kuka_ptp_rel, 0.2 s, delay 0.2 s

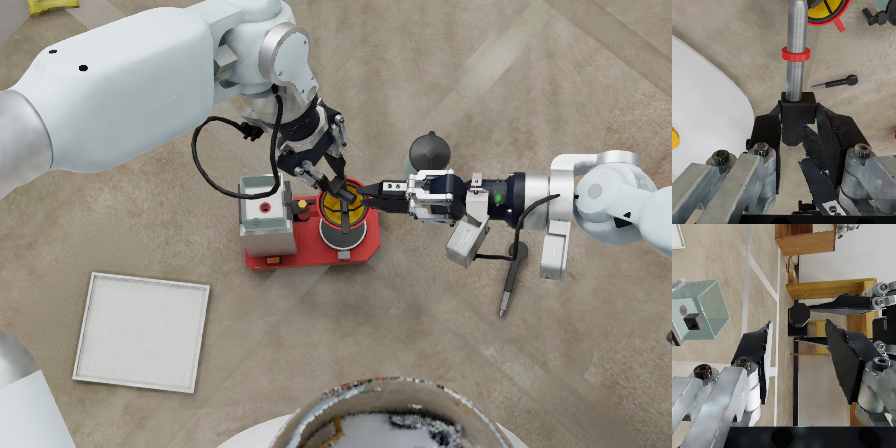R joints 7 31 -83 92 -40 28 36, 410 -50 361, 20 96 -18, 14 15 98, 34. L joints -47 -72 98 -83 135 -1 -58, 431 -12 361, -26 -26 -93, 74 -67 -1, 22. Camera 102 24 1435, 25 -3 -97, -11 -99 0

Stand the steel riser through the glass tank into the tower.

R: PTP_REL {A1 -0.11, A2 0.67, A3 0.07, A4 -0.01, A5 0.44, A6 -0.55, A7 -0.47}
R: GRIP(32.4)
L: GRIP(0.0)
